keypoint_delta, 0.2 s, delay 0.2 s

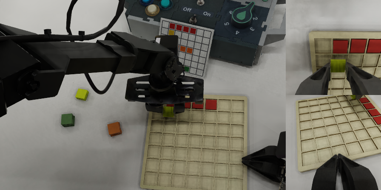R 110 711 183, -79 54 29, 35 1 94, 0. L -45 696 300, 1 100 0, 99 -1 -12, 22. Camera 729, -13 89 43, 99 14 0

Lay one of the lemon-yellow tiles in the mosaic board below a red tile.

R500501500501504500501504500 L505512500488501499508501498
